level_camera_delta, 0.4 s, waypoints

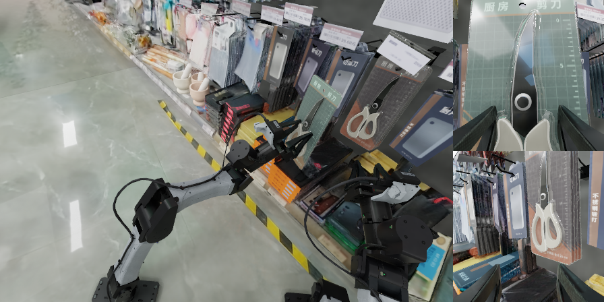R 368 390 330, 15 -27 95, 99 5 -14, 50. L 225 368 448, 80 -55 24, 30 2 -95, 54. Camera 821, 2 72 70, 100 -3 0

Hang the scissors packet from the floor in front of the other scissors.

R433467511508455495501 L510505503499494497495
